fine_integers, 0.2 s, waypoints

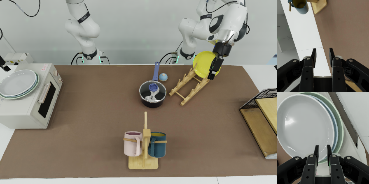R 441 -721 280, 24 34 -91, -48 -77 -42, 19. L 540 337 312, 67 -31 -67, -61 28 -74, 30. Camera 1043 -39 889, -58 2 -81, 2 100 1
44060,-72133,27959,-26230,7507,-1948,1867,54024,33699,31190,-13636,21304,-9506,3031

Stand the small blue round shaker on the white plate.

41344,-63631,28285,-27230,5013,-1346,5891,54026,33700,31193,-13638,21316,-9509,2996
